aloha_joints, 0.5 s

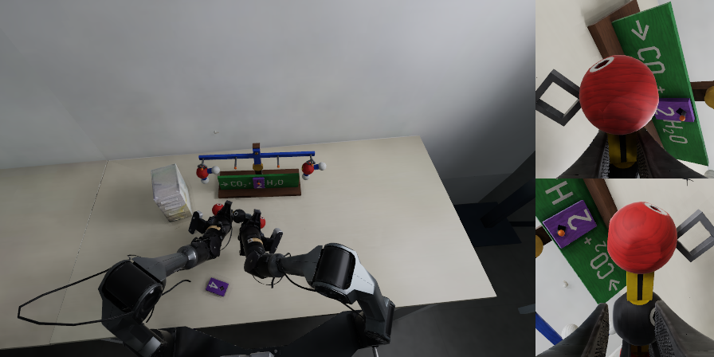R joints 63 117 -61 83 -44 72, 341 32 106, 85 15 -50, -52 40 -76, 33. L joints -38 104 -42 -45 -23 -49, 375 96 106, 78 -21 -59, 49 -39 78, 19. Camera -87 -25 983, 56 -3 -83, -9 -100 -3
[-0.658, 1.820, -0.729, -0.788, -0.399, -0.848, 0.19, 1.101, 2.040, -1.065, 1.454, -0.762, 1.256, 0.33]

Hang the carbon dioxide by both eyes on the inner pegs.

[-0.673, 1.826, -0.770, -0.740, -0.339, -0.814, 0.00, 1.244, 1.863, -0.829, 1.562, -0.844, 1.302, 0.33]
